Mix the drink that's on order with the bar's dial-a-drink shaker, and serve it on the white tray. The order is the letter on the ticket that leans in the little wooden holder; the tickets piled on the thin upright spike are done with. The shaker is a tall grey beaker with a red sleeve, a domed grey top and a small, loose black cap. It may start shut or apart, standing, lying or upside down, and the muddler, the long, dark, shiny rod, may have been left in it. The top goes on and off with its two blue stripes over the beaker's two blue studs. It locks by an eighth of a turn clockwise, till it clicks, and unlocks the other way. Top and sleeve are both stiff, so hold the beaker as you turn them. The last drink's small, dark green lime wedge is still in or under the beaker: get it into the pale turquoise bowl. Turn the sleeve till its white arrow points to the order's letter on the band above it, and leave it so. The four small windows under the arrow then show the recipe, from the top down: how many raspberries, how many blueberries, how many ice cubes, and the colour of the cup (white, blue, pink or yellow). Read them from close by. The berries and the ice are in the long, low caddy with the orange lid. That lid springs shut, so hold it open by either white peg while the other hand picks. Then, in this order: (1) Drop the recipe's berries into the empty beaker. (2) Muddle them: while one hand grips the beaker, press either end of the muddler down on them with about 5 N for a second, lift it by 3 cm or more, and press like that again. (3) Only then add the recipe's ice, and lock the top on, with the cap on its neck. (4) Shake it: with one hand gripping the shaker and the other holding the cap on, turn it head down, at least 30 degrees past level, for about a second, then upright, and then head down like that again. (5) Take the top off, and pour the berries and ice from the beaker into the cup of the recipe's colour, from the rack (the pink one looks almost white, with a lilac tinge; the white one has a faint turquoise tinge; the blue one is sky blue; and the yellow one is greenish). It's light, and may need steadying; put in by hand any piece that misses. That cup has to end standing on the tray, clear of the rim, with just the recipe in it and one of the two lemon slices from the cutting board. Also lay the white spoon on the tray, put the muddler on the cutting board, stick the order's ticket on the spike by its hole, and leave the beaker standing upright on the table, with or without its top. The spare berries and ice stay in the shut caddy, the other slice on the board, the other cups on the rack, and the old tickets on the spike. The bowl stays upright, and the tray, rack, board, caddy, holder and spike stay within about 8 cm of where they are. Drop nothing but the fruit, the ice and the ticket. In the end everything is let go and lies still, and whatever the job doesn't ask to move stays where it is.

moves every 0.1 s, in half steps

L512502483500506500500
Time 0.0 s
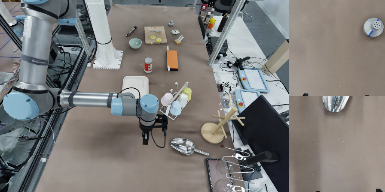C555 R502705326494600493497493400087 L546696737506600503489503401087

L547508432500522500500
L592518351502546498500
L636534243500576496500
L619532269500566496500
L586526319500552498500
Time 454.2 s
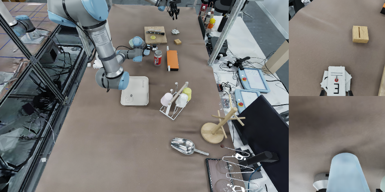C555 R506733562526571566407500536087 L587716671523585452410499456040

R507528527
R504512514
R501506508
R500502504
hold
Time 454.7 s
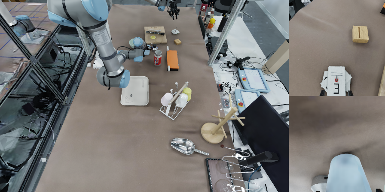C555 R507735564526571566407500536087 L587716671523585452410499456040

hold
hold
R498500502500500500460
R498500502500500500460
R498500502500500500460
hold
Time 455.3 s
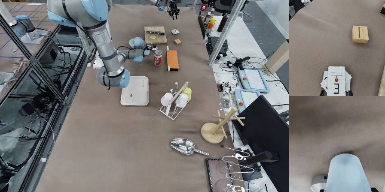C555 R507735565526571566407500536076 L587716671523585452410499456040

R500500500500500500460
R500500500500500500460
R500500500500500500460
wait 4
R497470490
R494438481
R488412445
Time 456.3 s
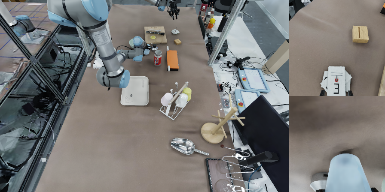C555 R506732564525571566407500536076 L587716671523585452410499456040

R484398409
R483414405
R486436413
R488456427
R491470437
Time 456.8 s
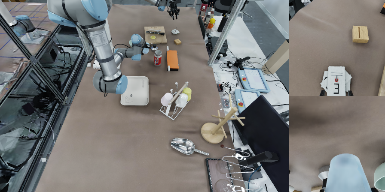C555 R504721552525571566407500536076 L587716671523585452410499456040

R491478443
R492482447
R494484448
R495486452
R495486452
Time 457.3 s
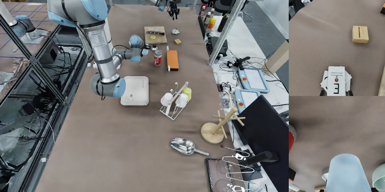C555 R503719545525571566407500536076 L587716671523585452410499456040

R495486452
R494484450
R494484450
R492484451
R492484451
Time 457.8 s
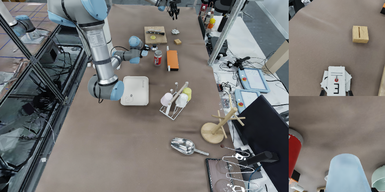C555 R501717538525571566407500536076 L587716671523585452410499456040

R492484451
R495484452
R495484452
R495484452
R492484451
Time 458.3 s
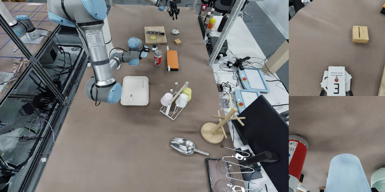C555 R500715531525571566407500536076 L587716671523585452410499456040

R492484451
R492484451
R492484451
R492484451
R495484452
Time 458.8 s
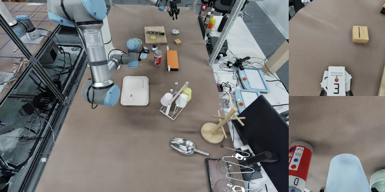C555 R499713524525571566407500536076 L587716671523585452410499456040

R495484452
R495484452
R493484453
R492484451
R492484451
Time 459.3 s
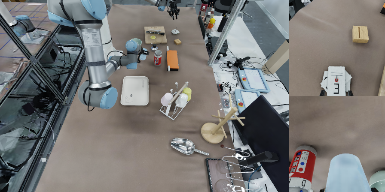C555 R498711517525571566407500536076 L587716671523585452410499456040

R492484451
R492484451
R493484453
R493484453
R495484452
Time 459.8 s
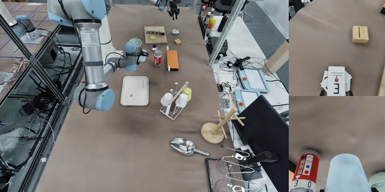C555 R496709510525571566407500536076 L587716671523585452410499456040

R495484452
R494484450
R492484451
R492484451
R492484451
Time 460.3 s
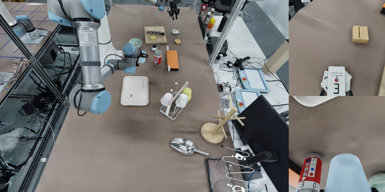C555 R495707503525571566407500536076 L587716671523585452410499456040

R493484453
R493484455
R493486458
R494486462
R494488466
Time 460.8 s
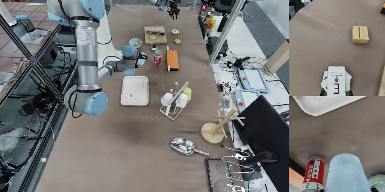C555 R494705496525571566407500536076 L587716671523585452410499456040

R496488468
R497490470
R497490474
R497492476
R498492478
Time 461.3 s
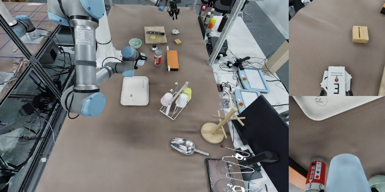C555 R493704493525571566407500536076 L587716671523585452410499456040

R498492480
R498492482
R498492484
R498492484
R498494486
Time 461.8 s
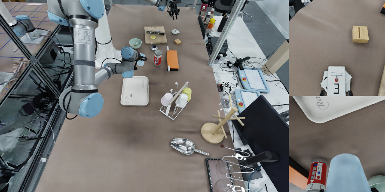C555 R493703490525571566407500536076 L587716671523585452410499456040

R499494488
R499494488
R499494490
R499494490
R499494490
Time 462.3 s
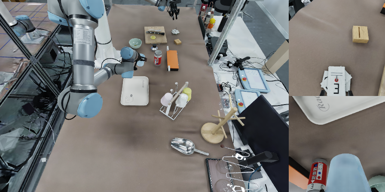C555 R493703489525571566407500536076 L587716670523585452410499456040

R499494490
R499494490
R499496490
R499496490
R499496490
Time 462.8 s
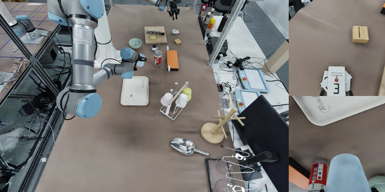C555 R492703488525571566407500536076 L587716670523585452410499456040

R499494490
R499494492
R499496494
R500496496
R502496496
R502496498
R502496498
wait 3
R498510486500504500490
R493540455500512502490
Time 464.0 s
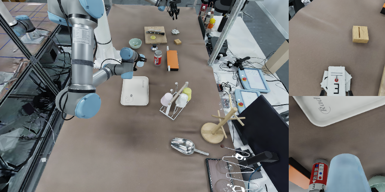C555 R492702486526571566407500536076 L587716670523585452410499456040

R483582405498526502490
R471622346496538504490
R458640289496550502490
R464612321496540502490
R458602291498544500490
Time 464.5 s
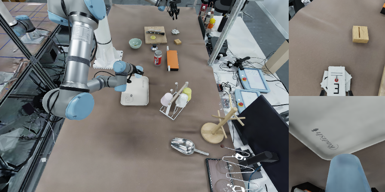C555 R489718465537572559415500553076 L587716670523585452410499456040

R459582279498542500490
R461564277500542498490
R468546308500534498490
R477526364500524498490
R486514415500514498490
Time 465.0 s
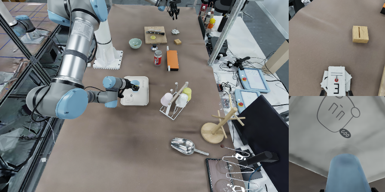C555 R484727436548572551427500568076 L587716670523585452410499456040

R493508455500508500490
R495504476
R497504488
R497504492
R498504496
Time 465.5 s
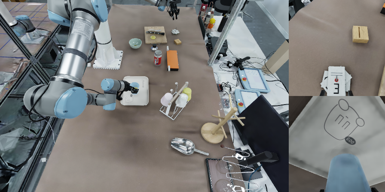C555 R483728432549571550428500570076 L587716670523585452410499456040

R498504496
R498502496
R498502496
R500502498
R500502498
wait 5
R500514498
R500526500
R500536500
R498542502
R498534504500498500514
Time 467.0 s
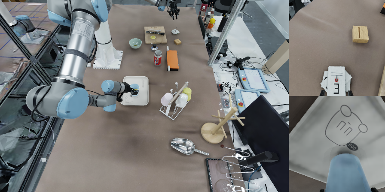C555 R483732432549572549429500570076 L587716670523585452410499456040

R498524504500498500511
R498512504500498500511
R498506504500500500511
R498502504500500500509
hold
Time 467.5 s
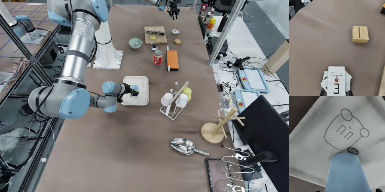C555 R483734432549572549428501570087 L587716670523585452410499456040

hold
hold
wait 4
R484476484
R468452467
R445420442
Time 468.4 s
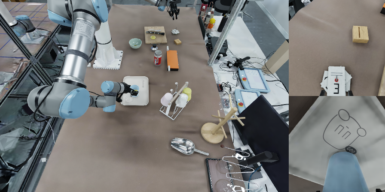C555 R481732431549572550428500570087 L587716670523585452410499456040

R429396424
R440412436
R458436452
R479462472
R490480483
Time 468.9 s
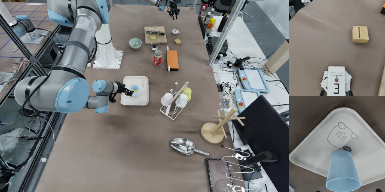C555 R473721423549572550428500570087 L587716670523585452410499456040

R495490491
R497496492
R499498494
R499498494
R500498496
R500500496
R500500496
R500500496
R500500496
R502500496
R502500496
R502500496
R502500496
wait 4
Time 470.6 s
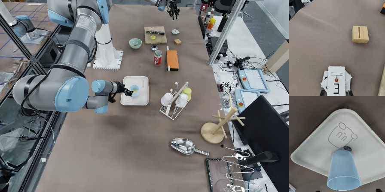C555 R473720422549572550428500570087 L587716670523585452410499456040

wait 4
L494506497502496502500
L477524491503488506500
L450546482505476509500
L416570473508460513500
L383584465510446517500
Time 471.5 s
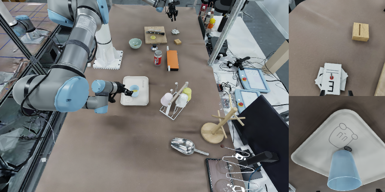C555 R473720422549572549428501570087 L582721668524586456414497449040

L351586463512434517500
L325574463512426517500
L309554467512422513500
L304526474511422509500
L310500479511426505500
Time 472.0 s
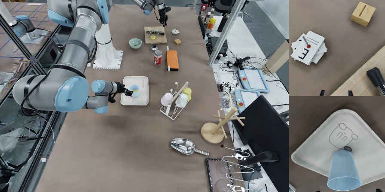C555 R473720422549572549428501570087 L557731663531591471440495420040

L327478485508434503500
L356466490508446499500
L393466494506460499500
L431474498504474500500
L460484499502486500500
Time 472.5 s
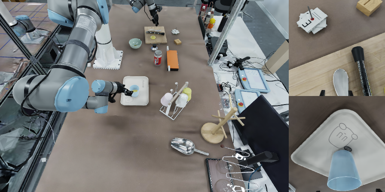C555 R473720422549572549428500570087 L537728661536592483462498407040

L480490500500492500500
L490496501
L496498500
hold
hold
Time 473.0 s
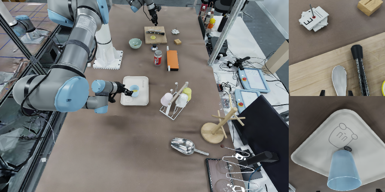C555 R473720422549572549428501570087 L535727661536592484465498406040

L484502500502494498500
L452506499502482496500
L421506497503470494500
L413504498501466494500
L431500498501474494500
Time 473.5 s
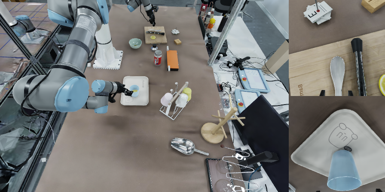C555 R473720422549572549428501570087 L528728660540591489474499403040

L456498499502482496500
L476498501500490498500
L488498501
L494500501
hold
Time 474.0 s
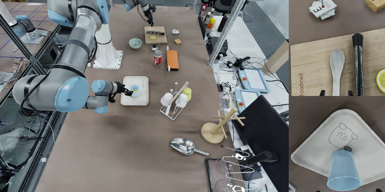C555 R473720422549572549428500570087 L524727660541591491480500402040

hold
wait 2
L514530500
L540584496
L551612490
L547598489
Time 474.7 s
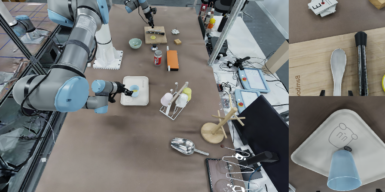C555 R473720422549572549428500570087 L527735660541591491480500402040

L533570490
L519540494
L509520495
L506510497
L502504498
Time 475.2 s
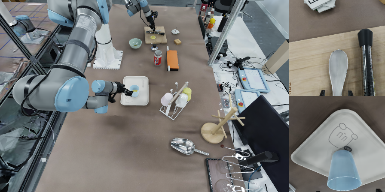C555 R473720422549572549428500570087 L530742659541591491480500402040

hold
hold
hold
hold
hold
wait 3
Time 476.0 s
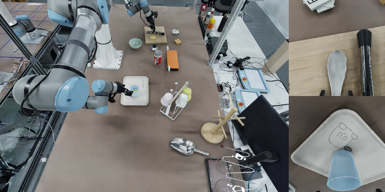C555 R473720422549572549428500570087 L530742659541591491480499402040

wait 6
L504506500
L506512499
L506510499502500500460
L506508495500500498460
L504504496500500498460
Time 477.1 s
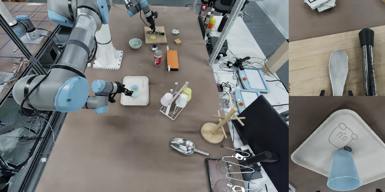C555 R473720422549572549428500570087 L531743659541591492480500402034

L502502496
L502500496500500500472
L502500496500500500483
L502500496500500500483
L502500496500500500483
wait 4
L502482496
L502466496
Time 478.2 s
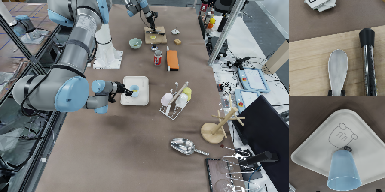C555 R473720422549572549428500570087 L531743659542591492480500402017

L502438496
L500416500
L500398500
L500388500
L500368500
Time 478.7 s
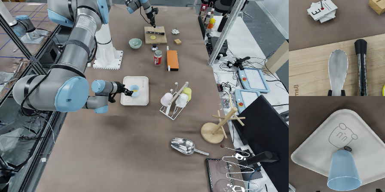C555 R473720422549572549428500570087 L531730659542591492480500402017

L500350500
L500336500
L500326500
L500322500
L500320500
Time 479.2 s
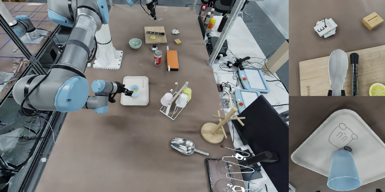C555 R473720422549572549428500570087 L531706659542591492480500402017

L498362500
L498406500
L498446500
L498472498
L500486498
